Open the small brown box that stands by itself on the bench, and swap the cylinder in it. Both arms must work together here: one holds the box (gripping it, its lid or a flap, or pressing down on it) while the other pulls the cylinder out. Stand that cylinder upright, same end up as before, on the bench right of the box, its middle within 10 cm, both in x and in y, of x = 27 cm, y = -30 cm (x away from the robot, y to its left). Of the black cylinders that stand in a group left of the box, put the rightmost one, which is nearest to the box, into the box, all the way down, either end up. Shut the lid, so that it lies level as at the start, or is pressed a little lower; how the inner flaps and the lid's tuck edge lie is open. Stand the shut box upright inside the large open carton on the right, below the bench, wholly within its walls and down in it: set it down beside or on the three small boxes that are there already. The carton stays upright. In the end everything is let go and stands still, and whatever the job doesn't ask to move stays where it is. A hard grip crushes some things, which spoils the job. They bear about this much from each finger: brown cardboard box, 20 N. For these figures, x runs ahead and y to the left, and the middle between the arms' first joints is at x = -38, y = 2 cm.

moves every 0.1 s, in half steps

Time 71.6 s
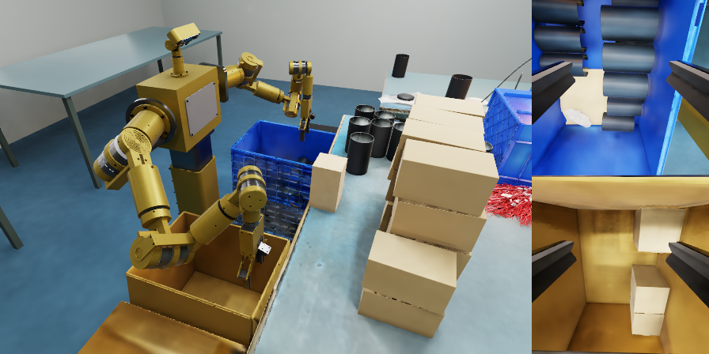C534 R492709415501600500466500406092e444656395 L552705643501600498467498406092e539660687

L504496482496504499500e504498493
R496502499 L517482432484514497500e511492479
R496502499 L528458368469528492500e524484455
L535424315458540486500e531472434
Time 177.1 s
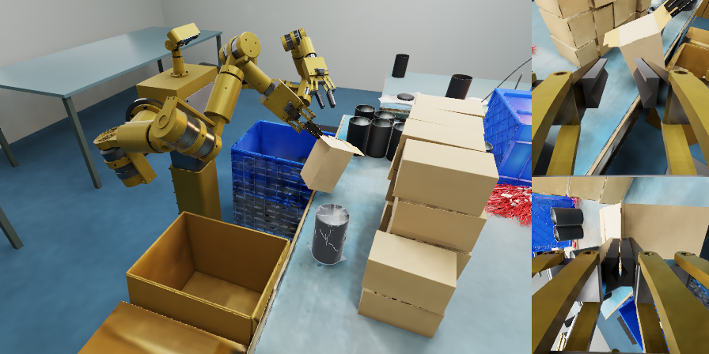C534 R545620489570569518433572483002e464590417 L559617541521550416403500476029e551630647

R504470501
R501474503
R499486502
R502494501
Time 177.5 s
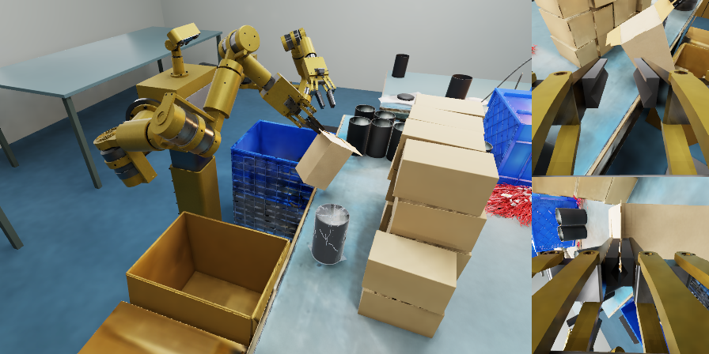C534 R545615489571569518434573483002e464587418 L559617541521550416403500476029e551630647

hold
hold
hold
hold
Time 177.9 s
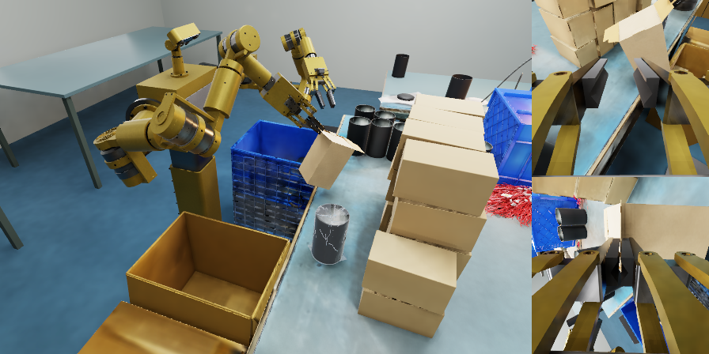C534 R545615489571569518433573483002e464587418 L559617541521550416403500476029e551630647

hold
hold
hold
hold
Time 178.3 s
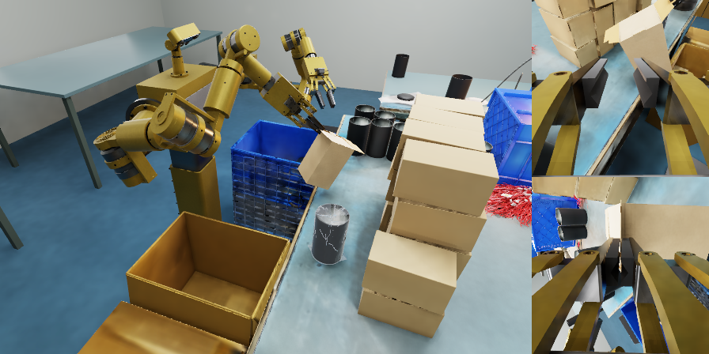C534 R545615489571569518434573483002e464587418 L559617541521550416403500476029e551630647

hold
R497502497e497502495
R493506483499498504500e494504487
R486510466496494507500e491506478
R479514451496492511500e485506470
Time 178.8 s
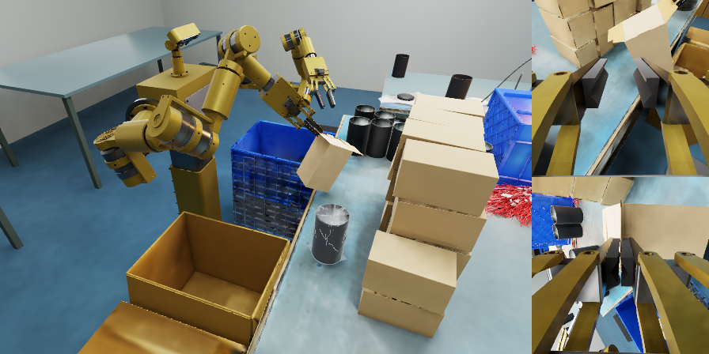C534 R543616485567571519432570479002e462588415 L559617541521550416403500476029e551630647

R472518438497490516500e481508462
R462518430496486518500e477510456
R455514426499484516500e470510450
R445510424501480517500e465512446
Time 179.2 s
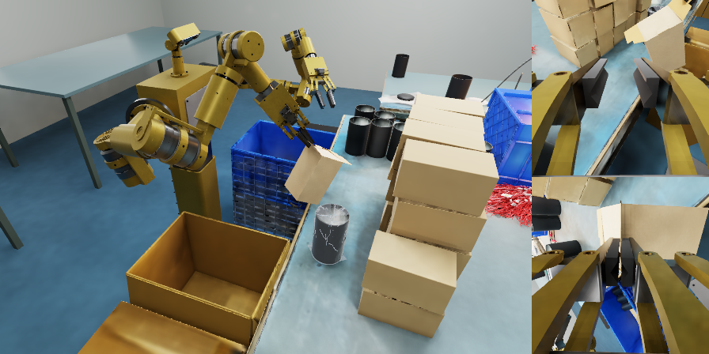C534 R533620471555580525427560467002e457590406 L559617541521550416403500476029e551630647

R437504424503474516500e462514445
R432496426506472513500e456516443
R427490429509470510500e452518443
R421482433513468504500e449520445
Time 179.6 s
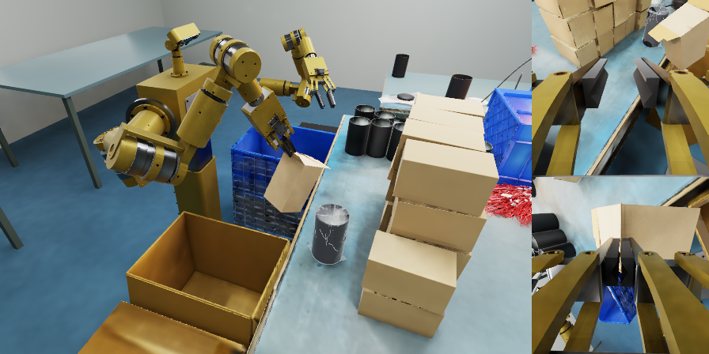C534 R519619459541583537431555453002e449592396 L559617541521550416403500476029e551630647

R420476437515466499500e446522446
R421470441515466492500e445520450
R424466445516468489500e445520456
R425464447517470487500e448518461
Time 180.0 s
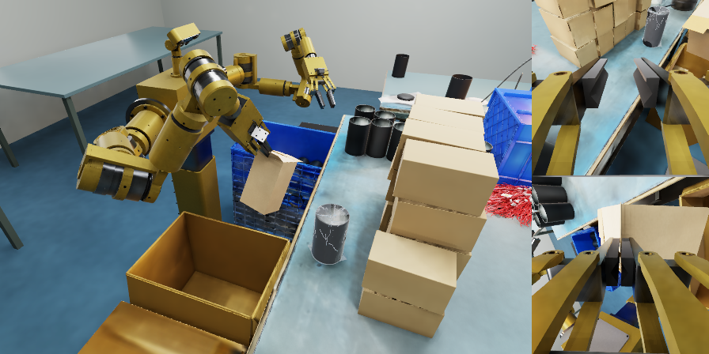C534 R500612446531575559453566441002e437597385 L559617541521550416403500476029e551630647

R431464449516474484500e450516466
R439466456515478482500e455516472
R447470463512482483500e461514478
R456476468509484486500e468510483
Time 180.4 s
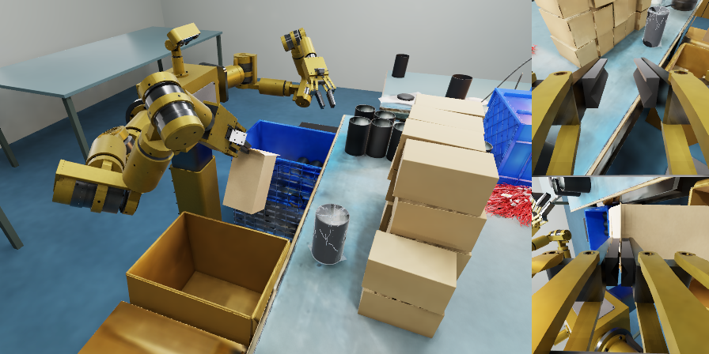C534 R487605438528565571473576441002e428600379 L559617541521550416403500476029e551630647

R467482478508490490500e477506488
R481490487504496493500e484506492
R494498494e493504496
hold
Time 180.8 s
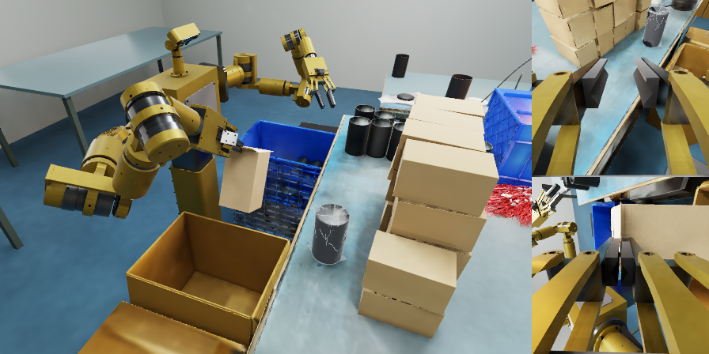C534 R483603436528562574478579442002e426601378 L559617541521550416403500476029e551630647

hold
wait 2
R500506500498498499500e502500501
R501522504494492500500e508502503
R499542510489484501500e513506504
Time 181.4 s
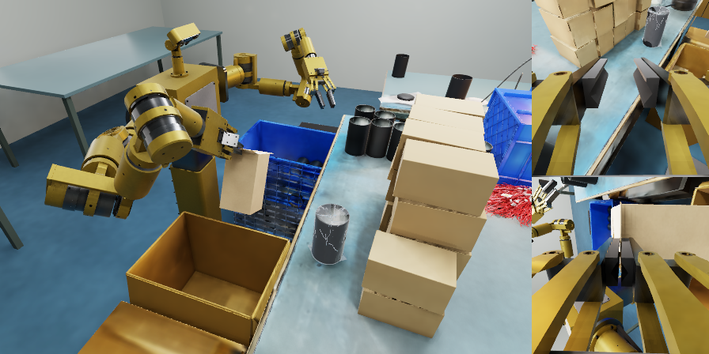C534 R483605436526563573481577439002e426601378 L559617541521550416403500476029e551630647

R497560516485476499500e517510506
R494578519482470498500e523512508
R489592521479464499500e527516509
R480602523480456502500e532516513
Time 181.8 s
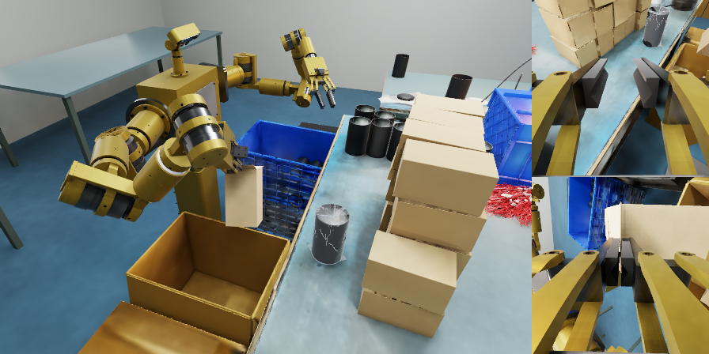C534 R482620439513572569497569428002e430604379 L559617541521550416403500476029e551630647

R471606522480452502500e532518513
R462610519482448502500e533522513
R454608516486444504500e533524515
R447604512489442507500e533524515
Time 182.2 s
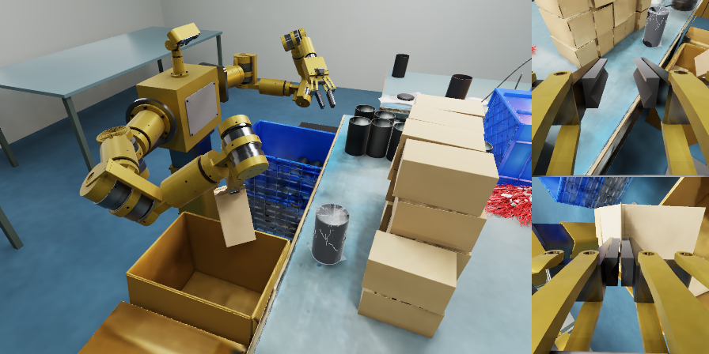C534 R475642443488580559527559424002e436608382 L559617541521550416403500476029e551630647

R441596507493442508500e532526517
R439586507497444508500e528526516
R440576503499446508500e525526515
R441564499501452509500e523524514
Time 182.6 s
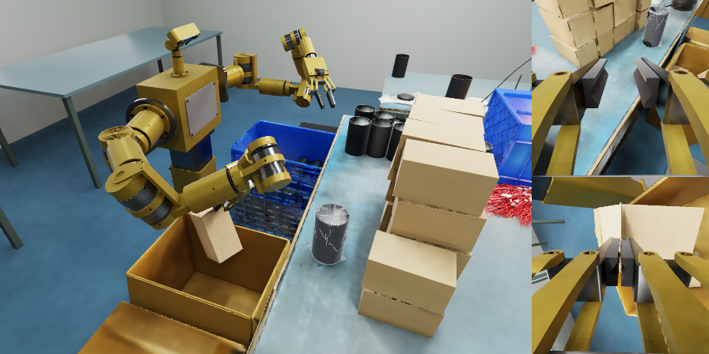C534 R461663444459580543557559443002e443614385 L559617541521550416403500476029e551630647

R448552499503460510500e517522512
R454542497504466508500e514520509
R467528497504474506500e510514508
R480516497503486505500e507508504
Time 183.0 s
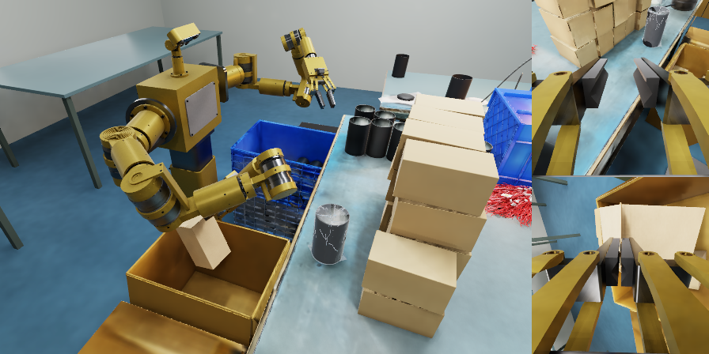C534 R453670444447577535565563459002e445617387 L559617541521550416403500476029e551630647

R492506499e502504501
hold
hold
hold
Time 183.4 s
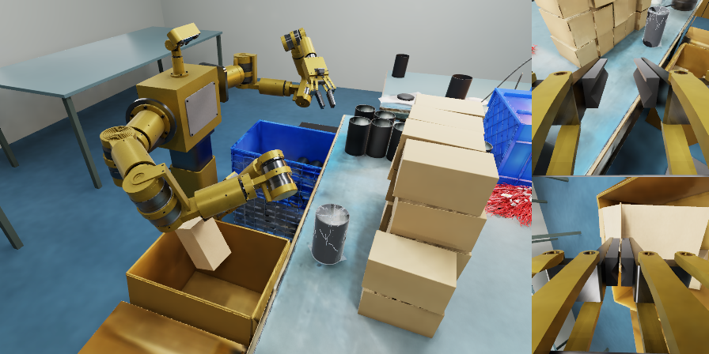C534 R452671444446577534565564460002e446618387 L559617541521550416403500476029e551630647

hold
R503516503e500504500
R513556513501502498500e498516499
R517604518501506498500e495532496
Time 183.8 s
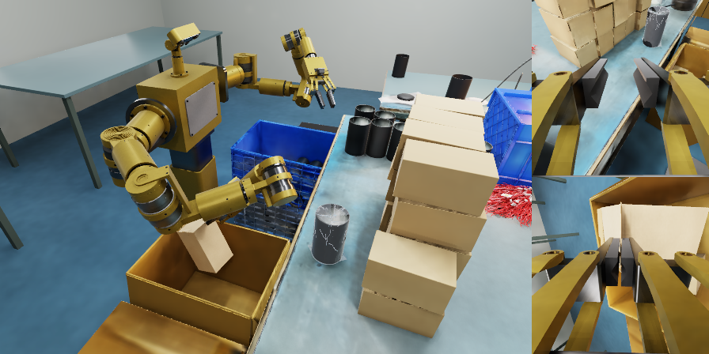C534 R454679446447577535566563459002e445620387 L559617541521550416403500476029e551630647

R513646513e493544496
R501672504496502499500e491548497
R487678494494500498500e487548496
R474664485494496498500e486544497
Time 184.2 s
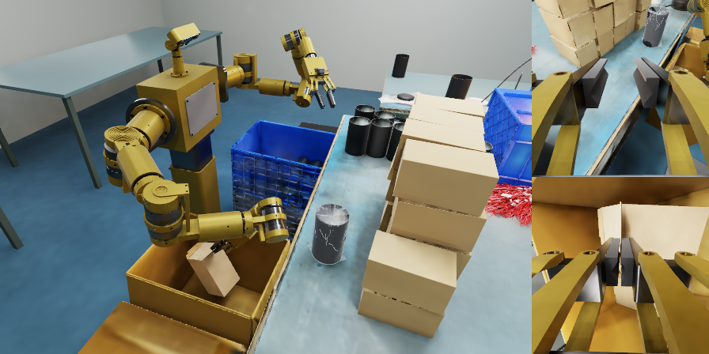C534 R456715446450580533568560458002e444629386 L559617541521550416403500476029e551630647

R467632480494496498500e486534497
R475578487e491522497
R485530493e496510499
R494506498
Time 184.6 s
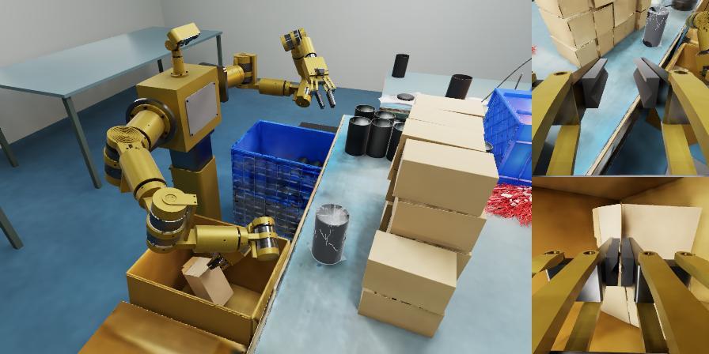C534 R452729444450581531569559458002e442633386 L559617541521550416403500476029e551630647

hold
hold
hold
hold
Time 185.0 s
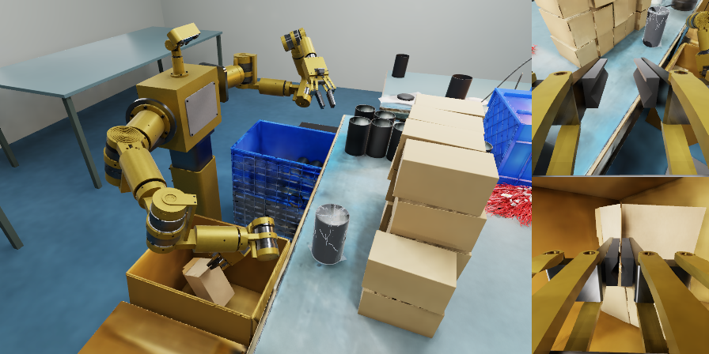C534 R452729444450581531569559458002e441633386 L559617541521550416403500476029e551630647

R499504502492498491500
R497510503489498482500
R493508502490498480500
R494506500487500481500
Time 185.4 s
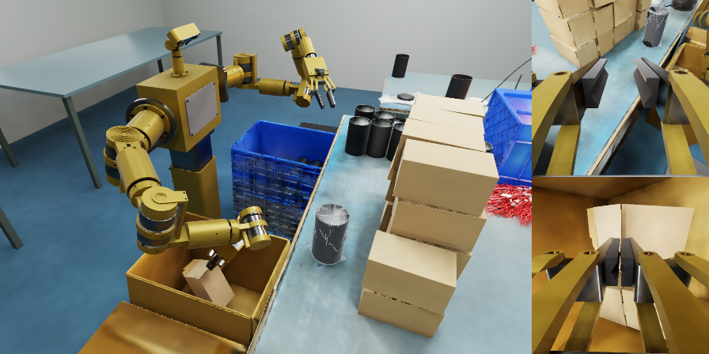C534 R451732444460588524575547454002e438630383 L559617541521550416403500476029e551630647

R495512503489498482500
R496520501491498482500
R504512495495500490500
R512504489
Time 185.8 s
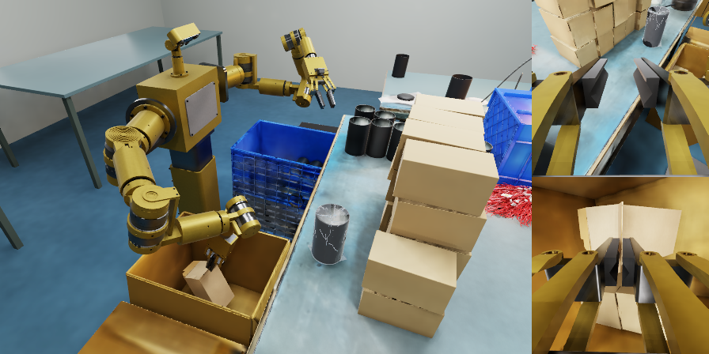C534 R451734445469593520580537452004e435628381 L559617541521550416403500476029e551630647

R522504484
R524504485499500497500
R521504488
R519506487
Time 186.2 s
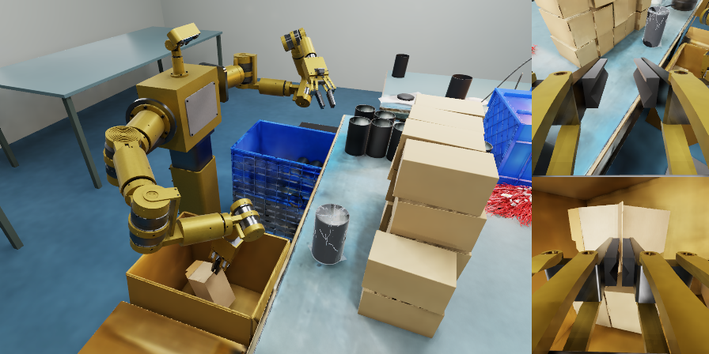C534 R456734442470594519580535452004e435628381 L559617541521550416403500476029e551630647

R522506486499500497500
R521506488
R515506488498500499500
R514506490
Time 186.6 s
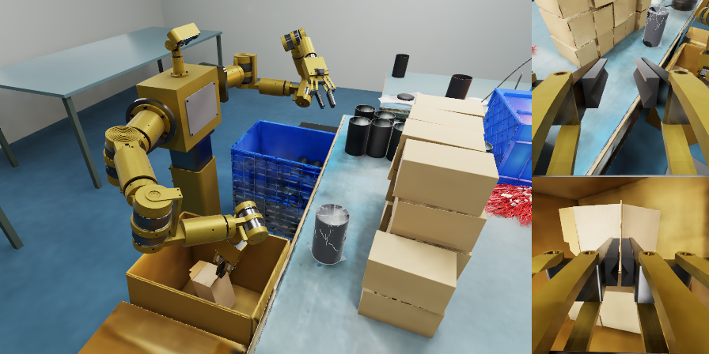C534 R461736439472594518580534451003e436629382 L559617541521550416403500476029e551630647

R515506492499500497500
R513506492
R511506493
R511506493
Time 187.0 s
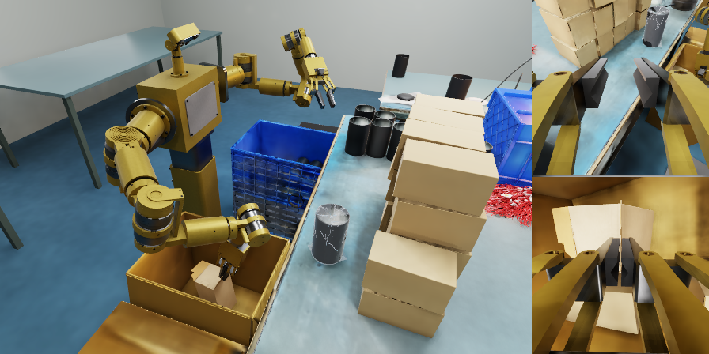C534 R463737437473595518581533451002e437629382 L559617541521550416403500476029e551630647

R510504495
R508504496498500499500
R508506496
R508504496
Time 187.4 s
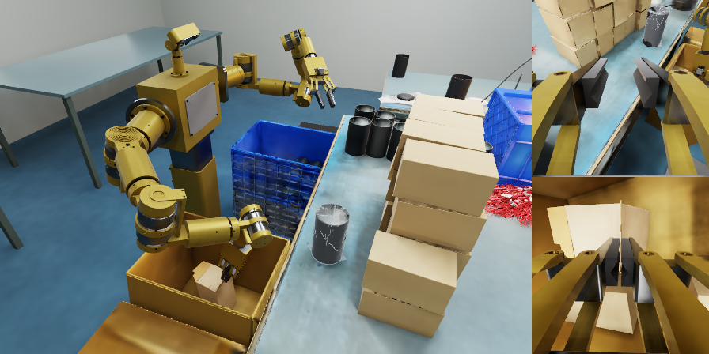C534 R465738436473595517581532451002e438629383 L559617541521550416403500476029e551630647

R506504496
R505504497501498498500
R505504497
R505502497
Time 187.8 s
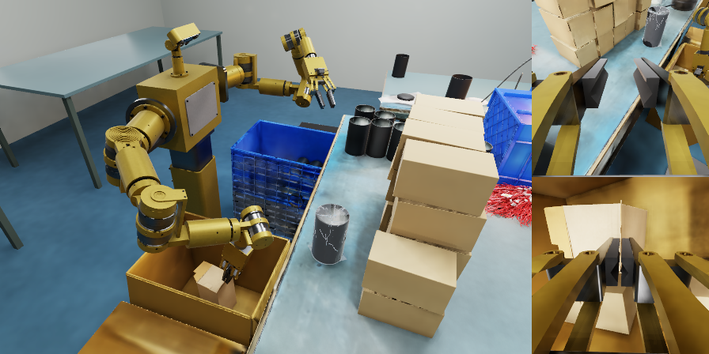C534 R466738435473595517582532452002e438630383 L559617541521550416403500476029e551630647

R503502497
R503502497
R503502497
R503502497498500499500
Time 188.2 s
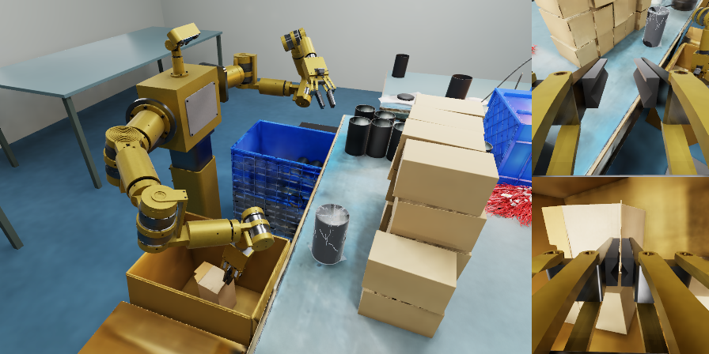C534 R467739435474595517582531451002e439630383 L559617541521550416403500476029e551630647

R503502499
R504502499
R504502499
R504502499
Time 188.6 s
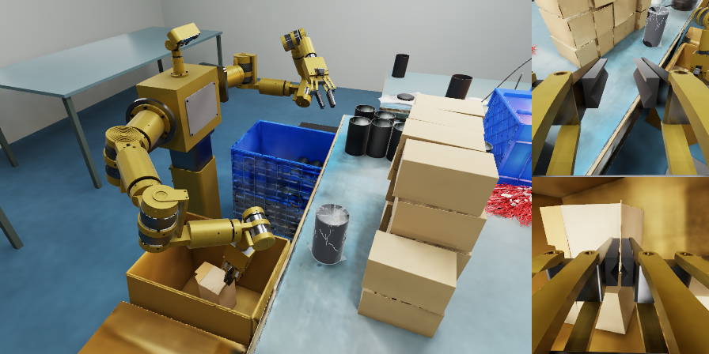C534 R468739434474595516582531451002e439630384 L559617541521550416403500476029e551630647

R503502499
R503504499
R505504497
R503502497
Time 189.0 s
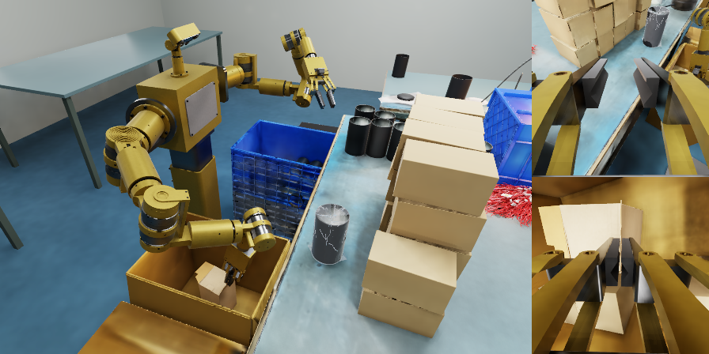C534 R468740434473595516582531451002e439630384 L559617541521550416403500476029e551630647

hold
hold
hold
hold
R500500500501500498528
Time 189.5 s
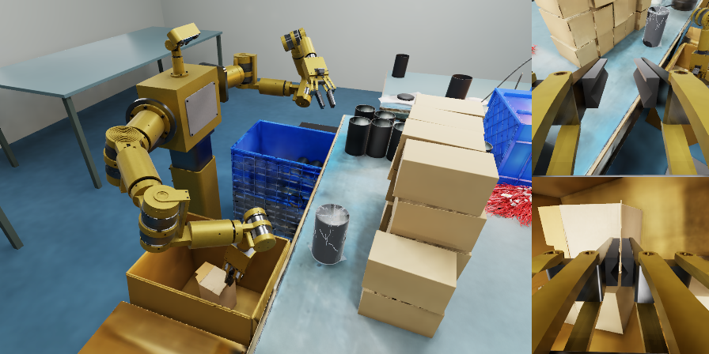C534 R469740434474595516582531451007e439630384 L559617541521550416403500476029e551630647

R500500500501500498528
R498500499500500500518
hold
hold
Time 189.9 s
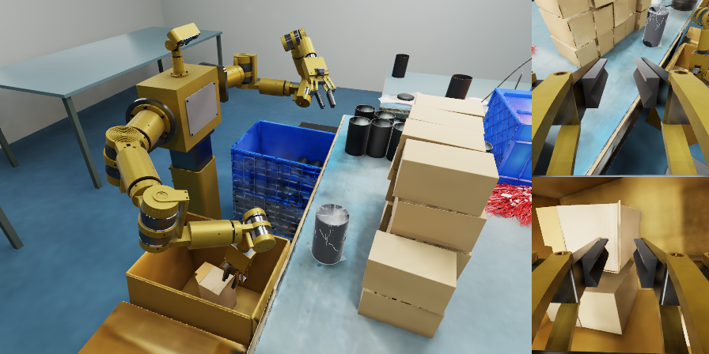C534 R469740434474595517581531451029e439630384 L559617541521550416403500476029e551630647

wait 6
R504490501e502498501
R513462506500502500500e506490502
R523424512502504501500e509480503
R531388515502504501500e511470504
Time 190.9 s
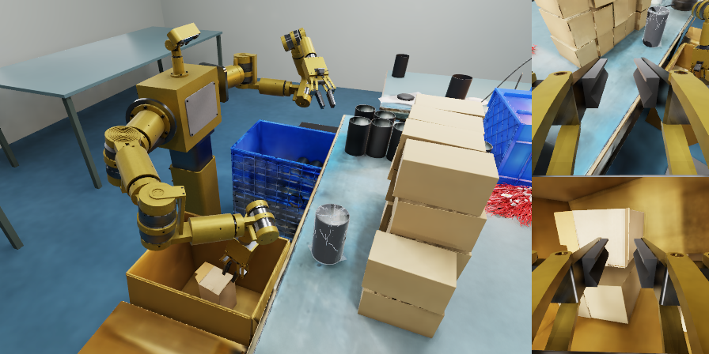C534 R470729435472595517580533450029e440627384 L559617541521550416403500476029e551630647

R531364515503504499500e513464504
R521346511e511458504
R511340504e509454505
R501344496e509452505
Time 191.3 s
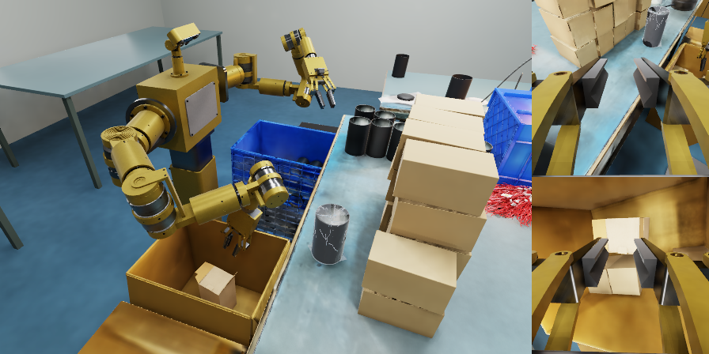C534 R472697436472594519579534449029e442619385 L559617541521550416403500476029e551630647

R491358490499496496500e507456504
R487380487497494495500e504460506
R486410487497496495500e503468505
R492446493e499482502
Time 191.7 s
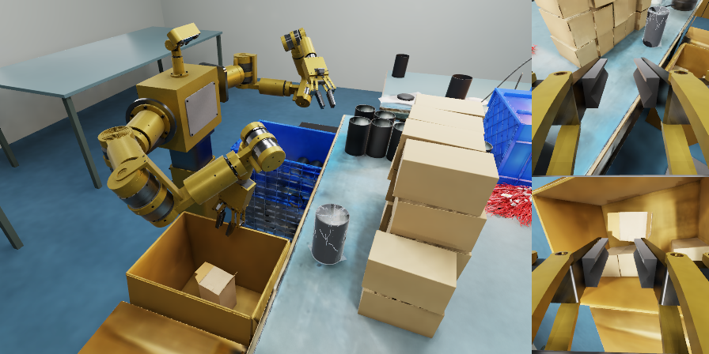C534 R468675434473595517581532451029e443612386 L559617541521550416403500476029e551630647

R499480497e500492500
hold
hold
hold
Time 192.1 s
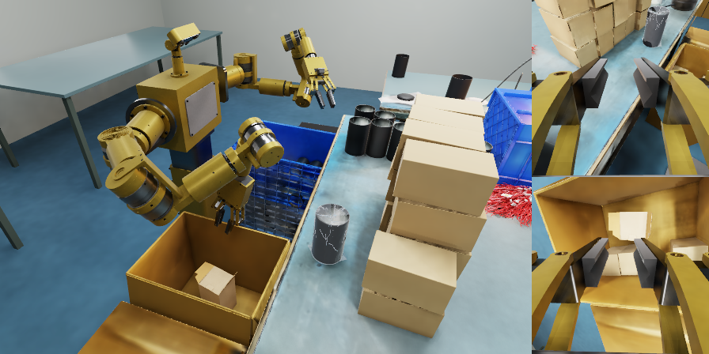C534 R468673434474595517581531451029e443611386 L559617541521550416403500476029e551630647

hold
hold
hold
hold
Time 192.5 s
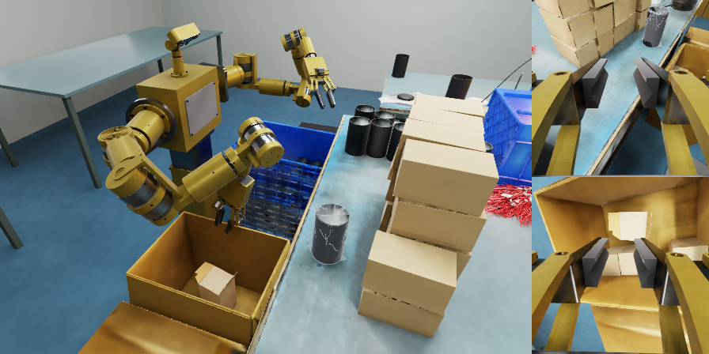C534 R468673434474595517581531451029e443611386 L559617541521550416403500476029e551630647

hold
hold
hold
hold
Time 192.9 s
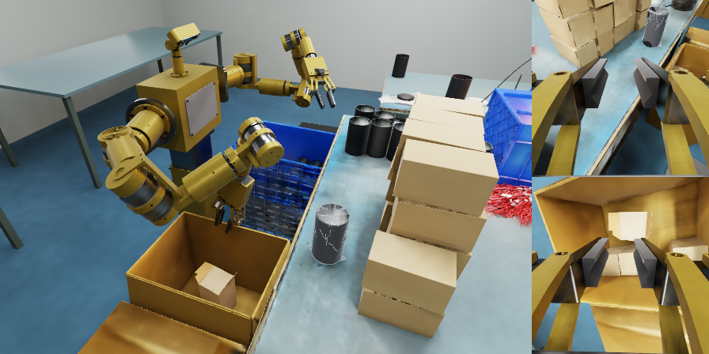C534 R468673434474595517581531451029e443611386 L559617541521550416403500476029e551630647

hold
hold
hold
hold
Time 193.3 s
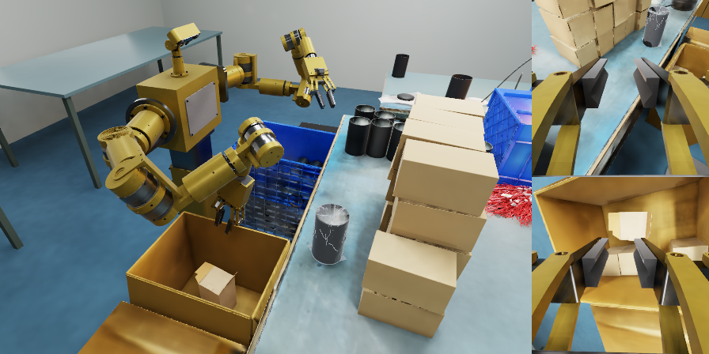C534 R468673434474595517581531451029e443611386 L559617541521550416403500476029e551630647

done
